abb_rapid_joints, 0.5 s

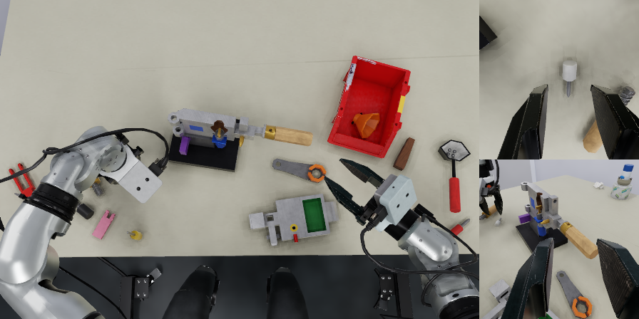R joints -16 -105 40 -17 93 -28 34, 299 -147 184, 61 78 -12, 78 -62 0, 35. L joints -79 67 -73 19 3 -20 -77, 303 216 53, 1 0 -100, -80 60 -1, 35. Camera 137 -6 823, 26 2 -97, 8 -100 0
T_ROB_R: MoveAbsJ [-16.3,-104.7,39.8,-17.0,93.1,-28.5,34.0], vmax, fine, tool0;
T_ROB_R: g_MoveTo 34.6;
T_ROB_L: MoveAbsJ [-79.4,67.0,-73.4,18.7,3.2,-19.9,-77.2], vmax, fine, tool0;
T_ROB_L: g_MoveTo 34.7;

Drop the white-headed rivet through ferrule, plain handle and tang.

T_ROB_L: MoveAbsJ [-76.9,66.1,-74.4,19.2,5.1,-18.9,-73.8], vmax, fine, tool0;
T_ROB_L: g_MoveTo 26.7;
